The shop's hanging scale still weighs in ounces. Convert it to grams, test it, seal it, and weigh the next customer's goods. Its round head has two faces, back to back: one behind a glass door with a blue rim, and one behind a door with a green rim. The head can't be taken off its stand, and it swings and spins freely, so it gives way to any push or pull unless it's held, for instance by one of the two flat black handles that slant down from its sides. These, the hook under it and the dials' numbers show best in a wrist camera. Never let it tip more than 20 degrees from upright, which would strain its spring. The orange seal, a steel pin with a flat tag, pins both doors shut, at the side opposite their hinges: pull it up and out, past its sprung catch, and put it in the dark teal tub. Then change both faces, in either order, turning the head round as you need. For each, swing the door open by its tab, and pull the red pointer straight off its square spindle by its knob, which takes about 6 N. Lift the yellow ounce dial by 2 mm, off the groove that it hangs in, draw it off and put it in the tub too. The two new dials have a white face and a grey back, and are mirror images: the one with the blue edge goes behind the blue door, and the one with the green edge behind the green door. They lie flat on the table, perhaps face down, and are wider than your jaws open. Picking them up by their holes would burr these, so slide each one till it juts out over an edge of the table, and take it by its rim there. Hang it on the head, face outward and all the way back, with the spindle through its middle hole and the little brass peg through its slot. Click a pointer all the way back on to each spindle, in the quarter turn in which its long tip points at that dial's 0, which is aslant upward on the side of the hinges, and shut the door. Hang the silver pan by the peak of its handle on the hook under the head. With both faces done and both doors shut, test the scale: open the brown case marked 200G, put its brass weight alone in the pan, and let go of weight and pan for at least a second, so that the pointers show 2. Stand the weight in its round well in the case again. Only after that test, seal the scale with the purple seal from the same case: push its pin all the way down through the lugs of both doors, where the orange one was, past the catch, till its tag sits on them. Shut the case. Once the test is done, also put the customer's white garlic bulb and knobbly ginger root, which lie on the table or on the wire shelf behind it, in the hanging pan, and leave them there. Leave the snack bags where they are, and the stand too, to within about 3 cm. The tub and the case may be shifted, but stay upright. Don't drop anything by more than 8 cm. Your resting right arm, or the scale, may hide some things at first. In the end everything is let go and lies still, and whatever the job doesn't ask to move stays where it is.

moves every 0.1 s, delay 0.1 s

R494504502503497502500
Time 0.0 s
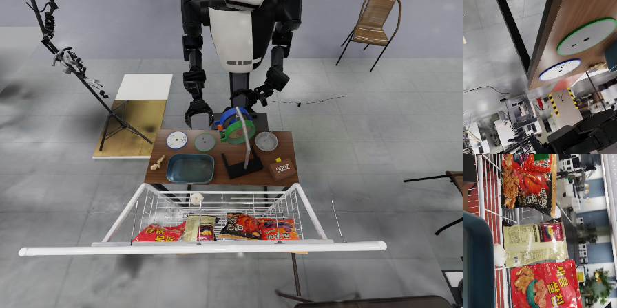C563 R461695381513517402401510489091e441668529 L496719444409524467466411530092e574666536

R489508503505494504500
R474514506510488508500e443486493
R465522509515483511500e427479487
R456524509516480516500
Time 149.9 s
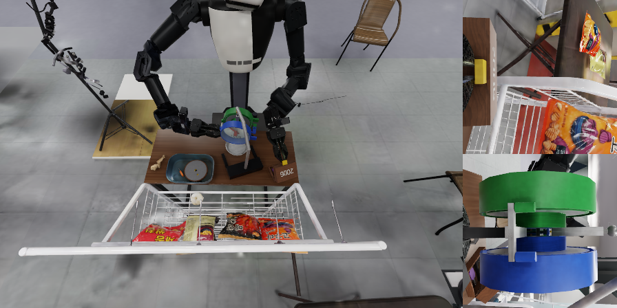C563 R492695381599505484484500401011e401649454 L568707342527553420405500468009e592674469

L514486462506499503500e501483458
L516492462506499502500
L511497473505500501500
L507499482503500501500
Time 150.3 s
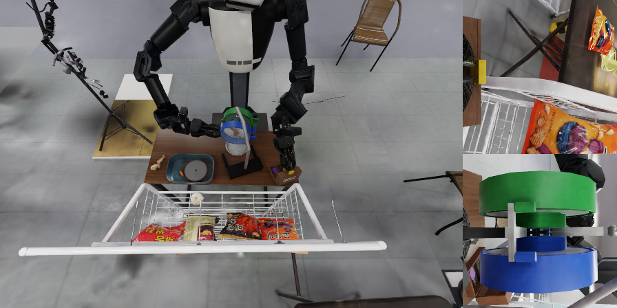C563 R492695381599505484484500401011e401649454 L574704329526560425406500467009e592669456

L500500498
L496497511
L491501528500502500500
L489506538501503500500e515509529
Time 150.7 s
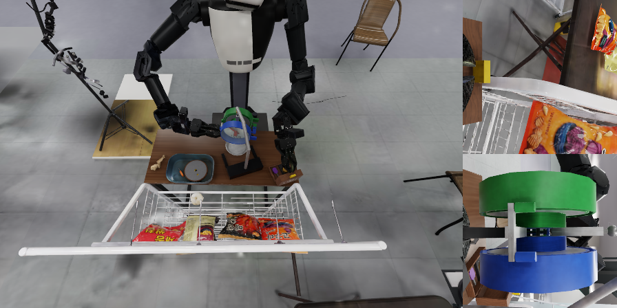C563 R492695381599505484484500401011e401649454 L572703332525561425405499468009e593669457

L488517544502506500515e518509534
L488523545502508500515
L491525541502507500520
L492521534502506500513
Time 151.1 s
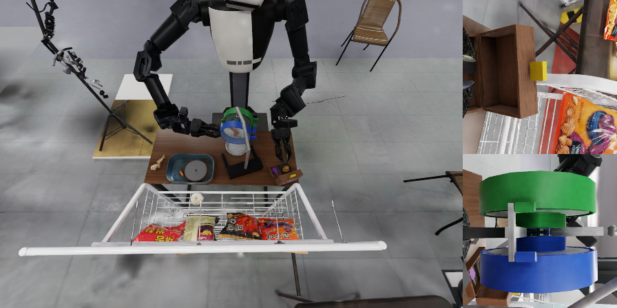C563 R492695381599505484484500401011e401649454 L568711349518563425403499476024e599671469

L494514523501505500511
L496509514501503500506
L499504507
L499501503
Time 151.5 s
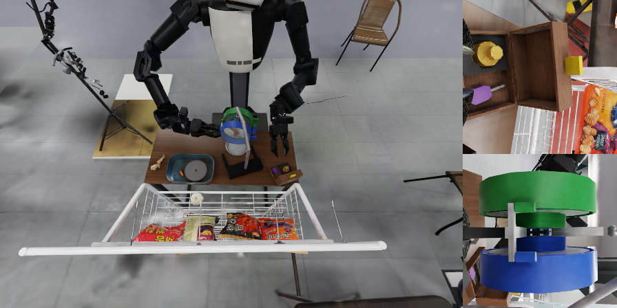C563 R492695381599505484484500401011e401649454 L566715356515565425402500480034e602672475

hold
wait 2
L505504496497499499500
L509509492494498498500
L516518486491496497500
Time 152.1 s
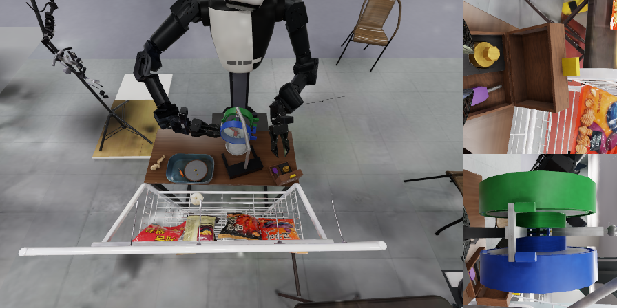C563 R492695381599505484484500401011e401649454 L568716353517560422402500479035e601672476

L520522481488495497500
L515523482493497498500
L509522483498499499500
L506511483498499500495
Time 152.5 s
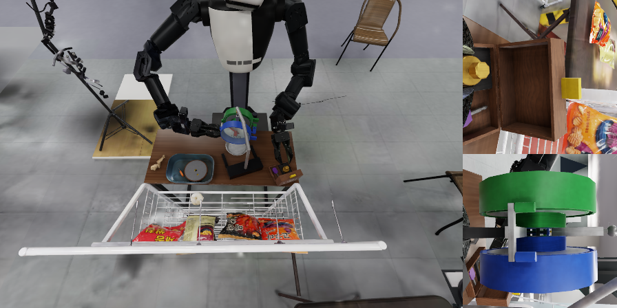C563 R492695381599505484484500401011e401649454 L575724345522550416403500475035e599674476

L504507488500500500495
L501504494500500500466
L500501497500500500468
L498501500500500500478
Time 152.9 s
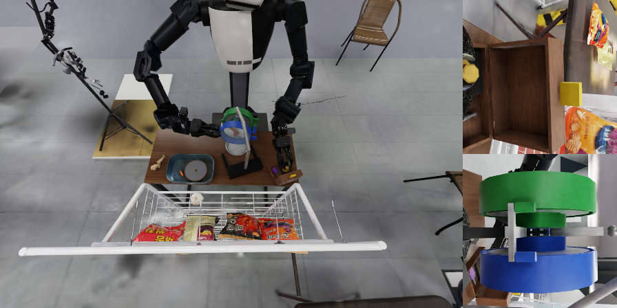C563 R492695381599505484484500401011e401649454 L576725342522550416403500474018e597674474

L499501500500500500483
L499501500500500500483
L499501500500500500483
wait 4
L500496501
L500490501
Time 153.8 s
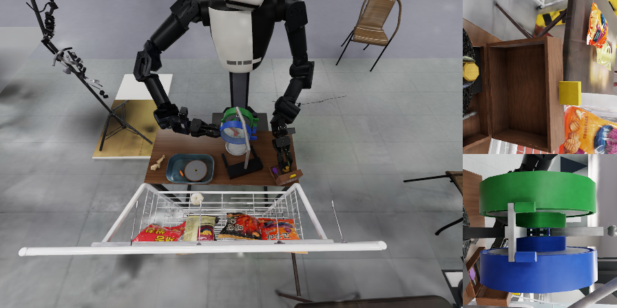C563 R492695381599505484484500401011e401649454 L575725342522550416403500474018e597674473

L500480499
L502471497
L499466500499501500490
L497465504499502500490
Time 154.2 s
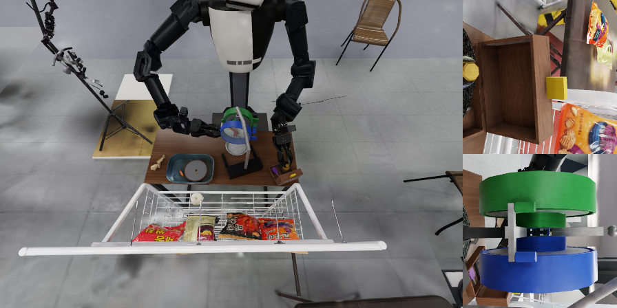C563 R492695381599505484484500401011e401649454 L575718344522552417403500475018e600673474

L488475515498505500490
L481486524498507500490
L470496539500511500490
L462496547500513500490
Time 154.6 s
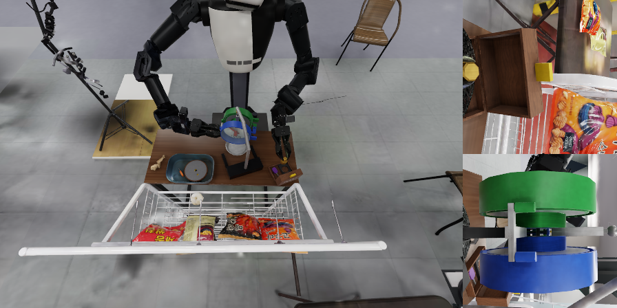C563 R492695381599505484484500401011e401649454 L567711353513550415401500485018e604671481

L458497552499514500490e511497536
L457497553499514500490e509496536
L458498554500514500490
L458497553500515500490
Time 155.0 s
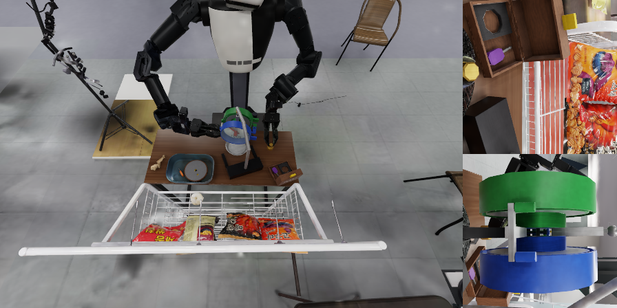C563 R492695381599505484484500401011e401649454 L550711375496550414400500505018e610669493

L457496552500515501490
L456496551500514501490
L457497538499514501490e502497512
L457498525499515501490
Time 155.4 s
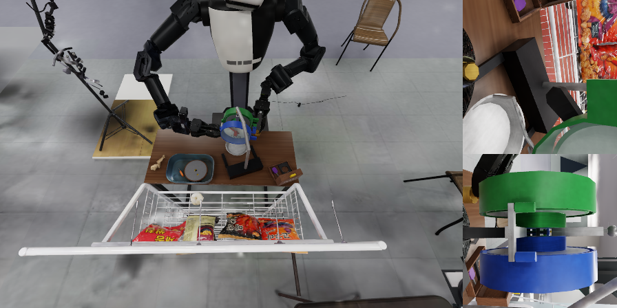C563 R492695381599505484484500401011e401649454 L532711394477550417403500526018e613666499

L463499505500514500490
L465498490499514500490
L470498469498512500490
L472501459499512500490
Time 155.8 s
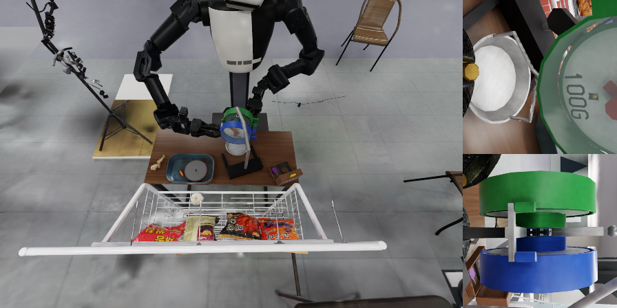C563 R492695381599505484484500401011e401649454 L516713393461551424411499546018e610669493

L478502459498508500490
L484505464498504500490e480509476
L486512475e480509485
L490513478
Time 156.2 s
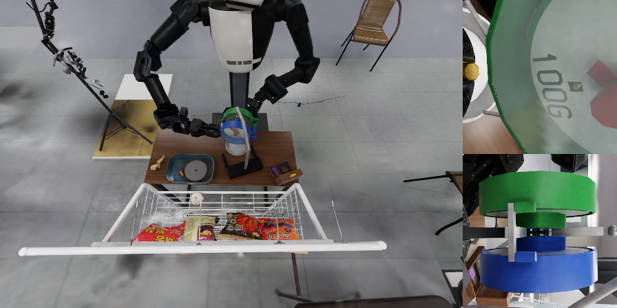C563 R492695381599505484484500401011e401649454 L508717379454551427415500553018e603672482

L494512487
L497508493
L500506496
L500507498
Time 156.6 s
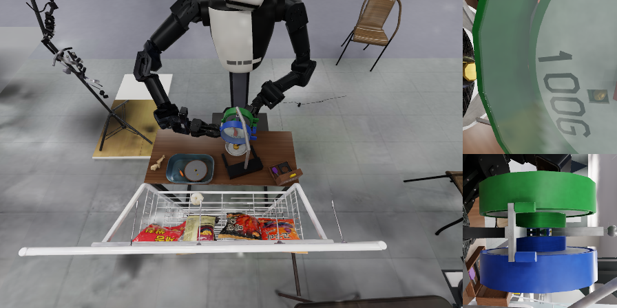C563 R492695381599505484484500401011e401649454 L507721376454550427415500553018e600674480

L501504499500500500523
L501502499500500500523
L501500499500500500520
L501499499500500500509
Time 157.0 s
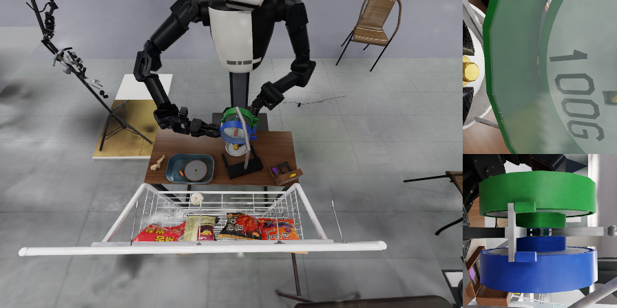C563 R492695381599505484484500401011e401649454 L507723376454550427415500553037e599674480

L501498499
L501498499
L501498499
L501498499
L505493505
L509489511
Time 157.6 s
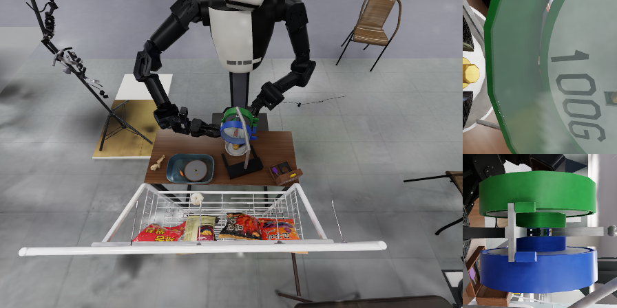C563 R492695381599505484484500401011e401649454 L507722377454550427415499553039e600674481

L509489513
L508490512
L505494507
L502499502
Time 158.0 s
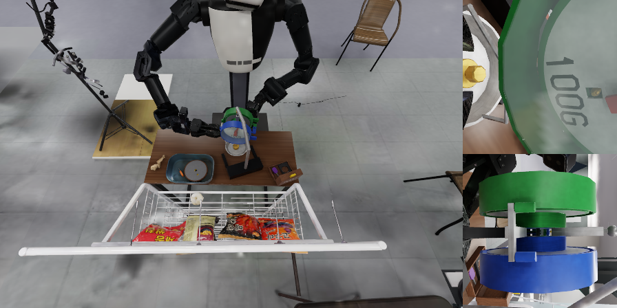C563 R492695381599505484484500401011e401649454 L510718381454550427415500553039e604672483

hold
hold
hold
hold
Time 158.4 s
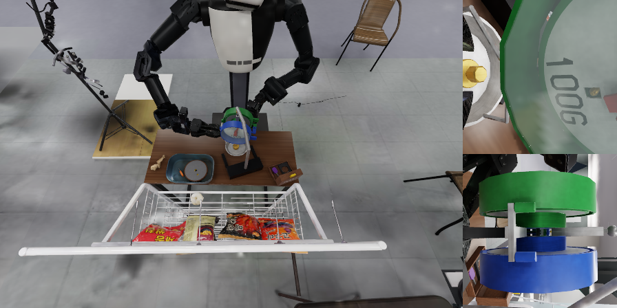C563 R492695381599505484484500401011e401649454 L510718381454550427415500553039e604672484

hold
hold
hold
hold
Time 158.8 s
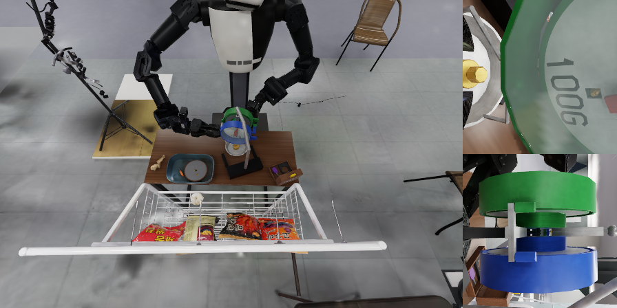C563 R492695381599505484484500401011e401649454 L510718381454550427415500553039e604672484

hold
hold
hold
hold
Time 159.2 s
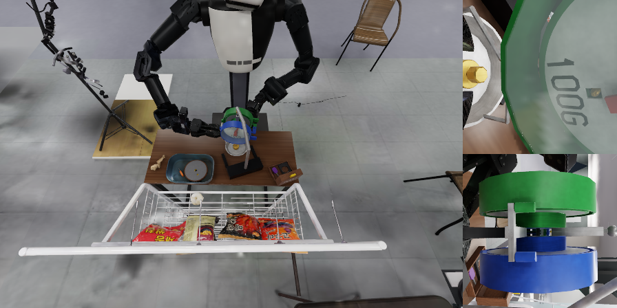C563 R492695381599505484484500401011e401649454 L510718381454550427415500553039e604672483

L496504495
L492509490
L489509488500501500492
L490508489499501500492
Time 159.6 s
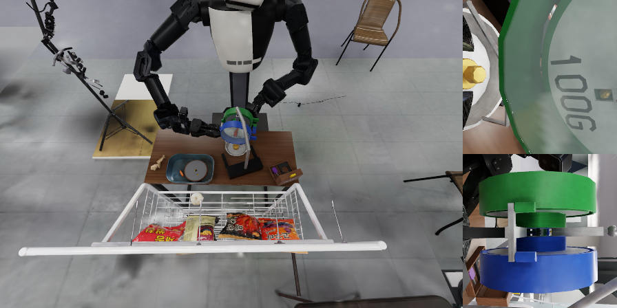C563 R492695381599505484484500401011e401649454 L508721378454551427415500553038e602673482

L494504493499500500462
L498501498500500500465
L499499499500500500476
L500499499500500500483
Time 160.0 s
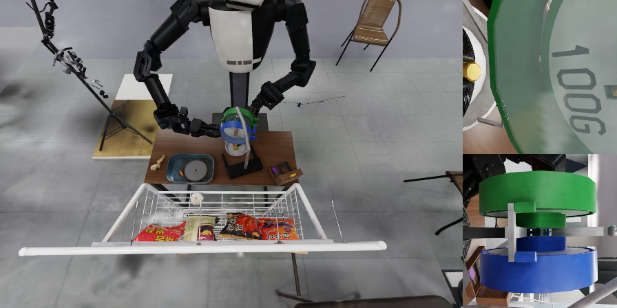C563 R492695381599505484484500401011e401649454 L506723377454550427415500553018e599674480

L500499499500500501483
L500499500500500501483
hold
hold
hold
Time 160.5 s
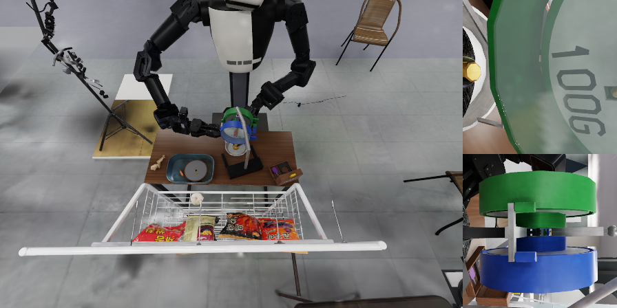C563 R492695381599505484484500401011e401649454 L506723377454550427415500553018e600674480

hold
L500491500
L500484501
L507476509
L512472518
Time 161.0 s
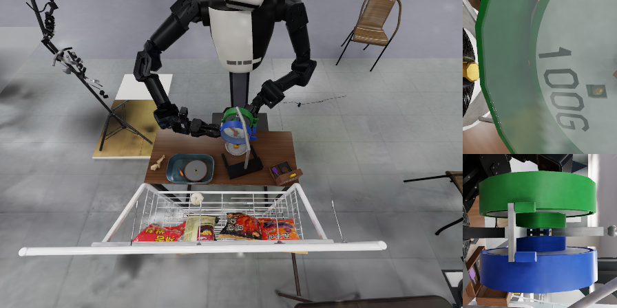C563 R492695381599505484484500401011e401649454 L508718378454551427415499553018e602673483

L520477530499495500490
L524483538499490500490
L530491535500487501490
L535494526500485501490
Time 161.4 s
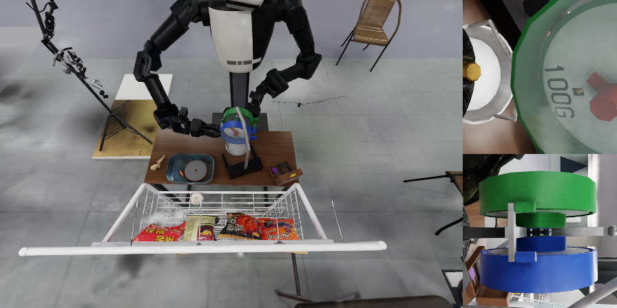C563 R492695381599505484484500401011e401649454 L518711391464550421409500542018e608670494

L540498507500484500490e500496533
L540500494500484501490e493500524
L547501472499482501490
L549505460500482500490
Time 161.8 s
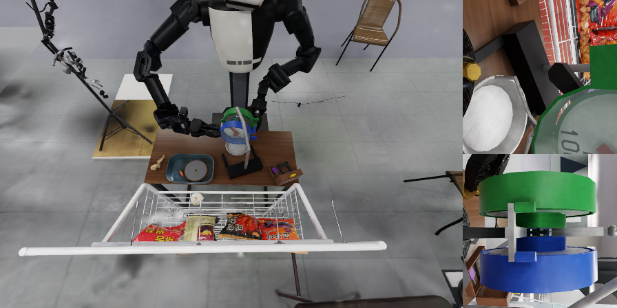C563 R492695381599505484484500401011e401649454 L536712390483550415402500519018e607670502

L551504451500481500490
L550503448499482500490
L550504447499482500490
L551504447499482500490
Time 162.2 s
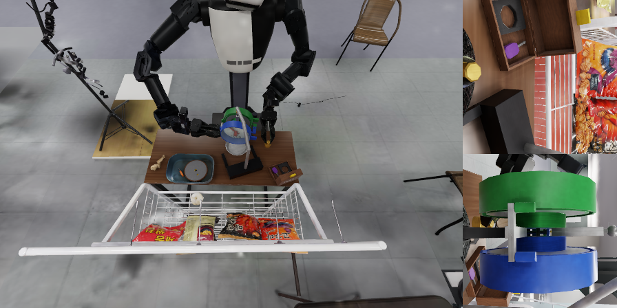C563 R492695381599505484484500401011e401649454 L556715370506551414400500493018e601674496

L545503451499485500490e476511471
L540503455499487500490e479508470
L527506459499492500490
L519507461499496500490
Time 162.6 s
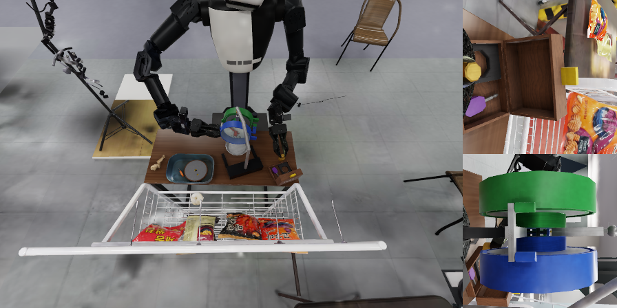C563 R492695381599505484484500401011e401649454 L572718352521550416403500476018e593677485

L511505471
L507502480
L503500489
L500498495e504498495
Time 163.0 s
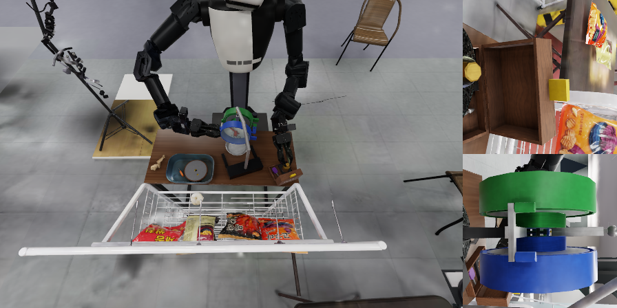C563 R492695381599505484484500401011e401649454 L575721344522551417403500474018e592677478

L499497498e504498497
L500497498
L500498499
L500498499
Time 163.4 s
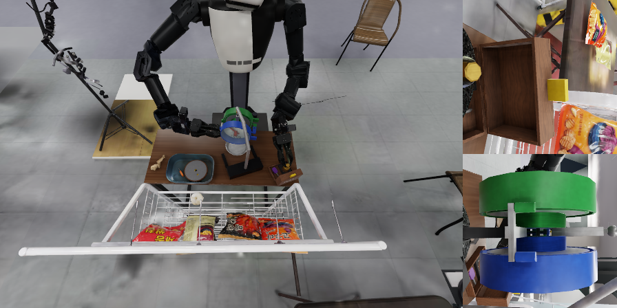C563 R492695381599505484484500401011e401649454 L575721344522550416403500474018e592676477

L500498499
L500498499
L499498499
L499498499
L500498499
L500498499
L500498499
L499501498
L499505498499500501490
L499508499
L499510500
L498510500
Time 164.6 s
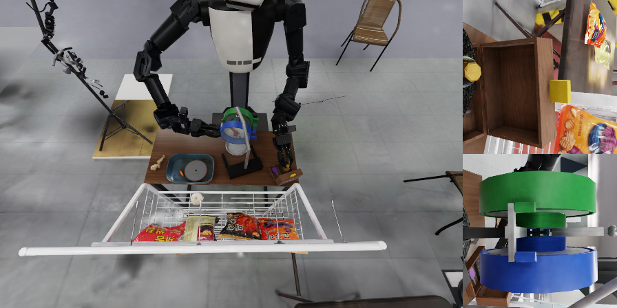C563 R492695381599505484484500401011e401649454 L576723343522550416403499474018e592676477

L498509500e504498497
L498505500e505498497
hold
hold
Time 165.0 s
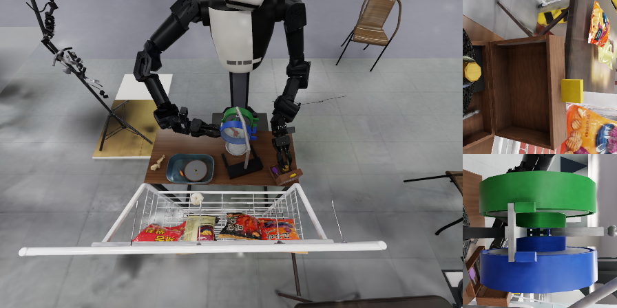C563 R492695381599505484484500401011e401649454 L575725343522550416403499474018e593676477

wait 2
L500500500500500500515
L500500500500500500515
L500500500500500500512
L500501500500500500506
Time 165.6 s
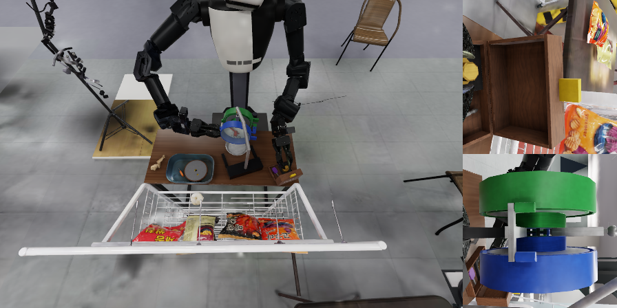C563 R492695381599505484484500401011e401649454 L575725343522550416403499474030e593676476

hold
hold
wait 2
L498493505
L497485509
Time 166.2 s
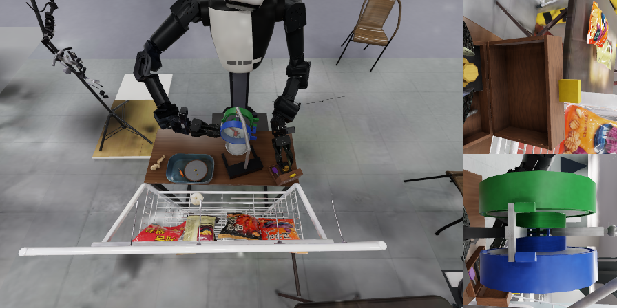C563 R492695381599505484484500401011e401649454 L575724344522550416403499474031e593676477

L496481511502500501500
L495482511504499501500
L489488506510498503500
L483495502516497505500
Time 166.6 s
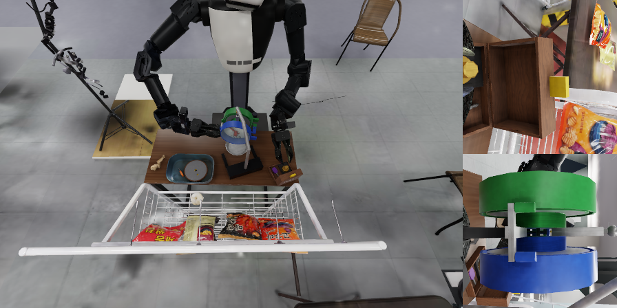C563 R492695381599505484484500401011e401649454 L572720349522558422404500473031e592675474

L477494496520496507500
L475497496524495509500e473488445
L477497495522496508500e479483447
L483497494518497506500
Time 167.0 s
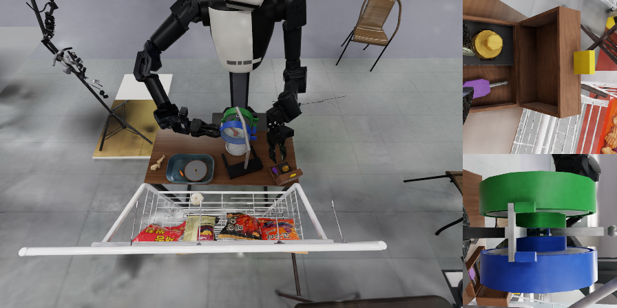C563 R492695381599505484484500401011e401649454 L562719349519582446406499466031e584673459

L488499496512498504500
L492499497507498503500
L497500500504499501500e505493490
Le509495495
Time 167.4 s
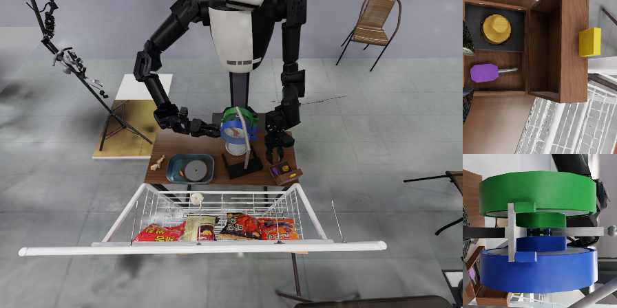C563 R492695381599505484484500401011e401649454 L558719348515589457407499464031e579668449

L503501500
hold
hold
hold
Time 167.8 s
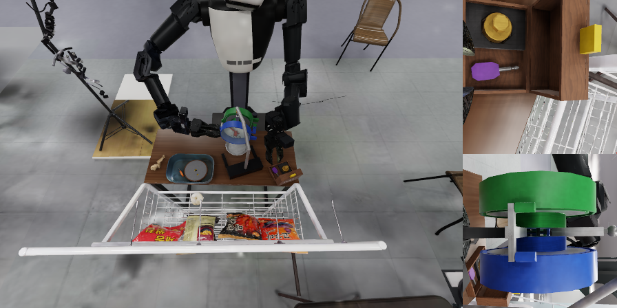C563 R492695381599505484484500401011e401649454 L559719348516589458407500464031e581667448

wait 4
L501509496500498500500
L503517492500496500500
L503523491500496500500
L503524490e506492491
L503521492501499500494e509491490
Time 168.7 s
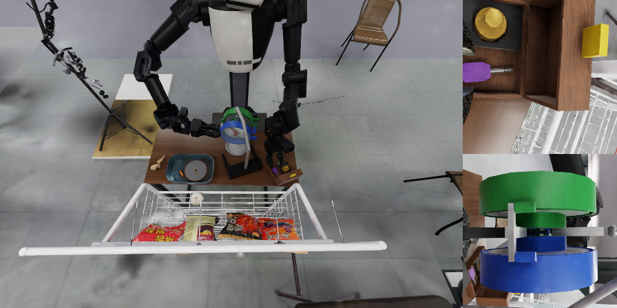C563 R492695381599505484484500401011e401649454 L559727344517589458409498460031e581666447

L506516494501500498494
L501508497500500499469
L498505502501500500472
L498503502501501500479
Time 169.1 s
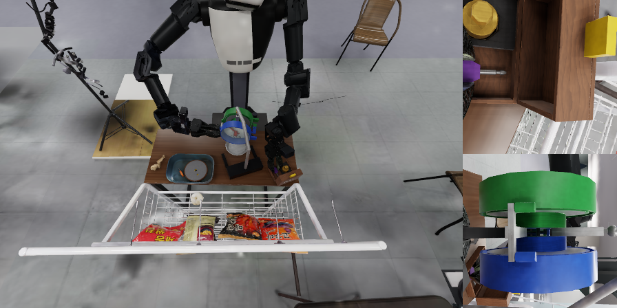C563 R492695381599505484484500401011e401649454 L561731342519589458409500459021e582664444

L498503502501501500479
L498503502501500500479
L498503502
L498503503
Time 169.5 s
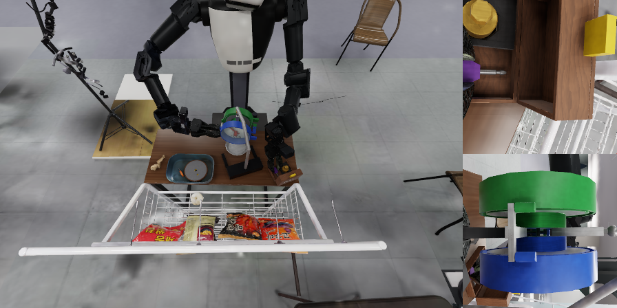C563 R492695381599505484484500401011e401649454 L561731341519589458409500459021e582664444

L498503503
L498503503
L498503503
L498503503
L498503503
L499502502
L499502502
L499502502
L499502502
L499502502
L499502502
L499502502
L499502502
L499502502
L499493502
L499485502
L499476500498506499490
L500470499497511497490e520493499
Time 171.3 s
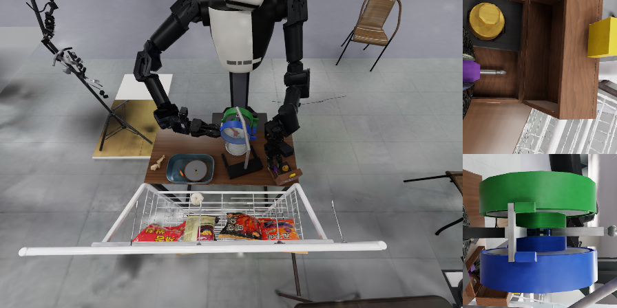C563 R492695381599505484484500401011e401649454 L560727344517589459407501463021e585663444

L501469503496520492490e531490499
L499468506495530489490
L496466509494536487490
L497464509493538485490
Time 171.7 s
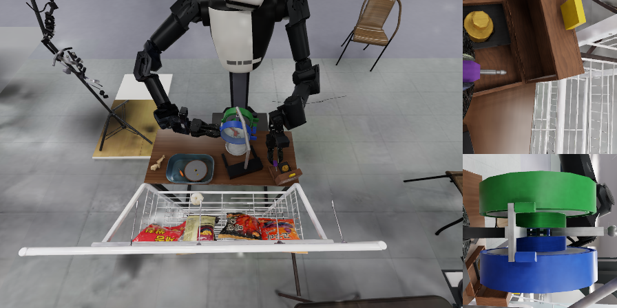C563 R492695381599505484484500401011e401649454 L559716348510586450401513502021e596659445

L495463508492539484490
L495464508491538484490
L494464508490538483490
L492465508490538482490
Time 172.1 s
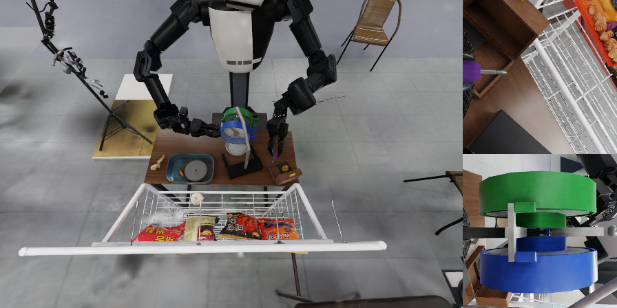C563 R492695381599505484484500401011e401649454 L556704353496579439422536551021e612646444

L490466507488538481490
L489468507487537481490
L488471508487537481490
L488472508487537481490
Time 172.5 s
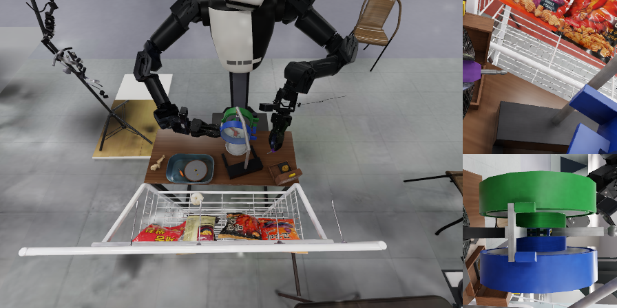C563 R492695381599505484484500401011e401649454 L551692356481571433470561573021e625628446

L490474510486536481490
L490475511484535481490
L491476513483534481490
L492477514483534481490
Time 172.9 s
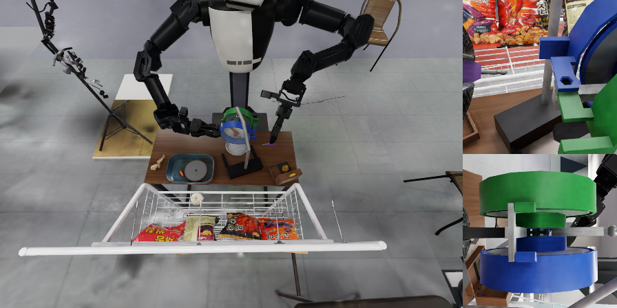C563 R492695381599505484484500401011e401649454 L546682360463563432526577558021e633613452

L495477514482533481490
L497477513480532482490
L498477514478531482490
L499476515477530482490
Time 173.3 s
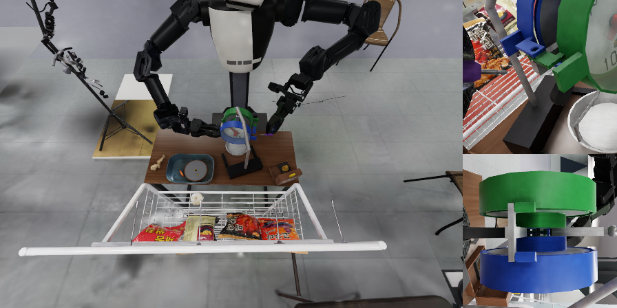C563 R492695381599505484484500401011e401649454 L543673367447556437565575511021e639607462

L498477516476529483490
L498477515475529484490
L496481514475530484490
L494482511474529485490
